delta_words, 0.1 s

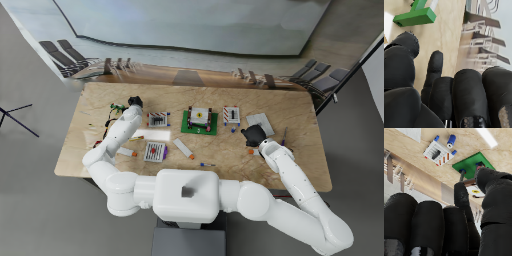R 265 1065 504, -43 89 12, 12 19 -98, 23, tips 9 -130 187, 11 -162 188, -3 -130 114, 11 -124 105, 25 -126 96. L -404 1216 799, -67 72 18, 27 1 96, 26, tips -15 140 200, -14 163 188, -25 138 99, -4 131 97, 12 130 94. Camera 1308, -1 88 47, 100 1 0

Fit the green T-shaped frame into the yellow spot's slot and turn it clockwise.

R left 3 down 2 near 2 tipaway 0 open 3t501499499l500500500 L left 9 down 5 tipaway 1 tipleft 1 open 2t500500500i500500500
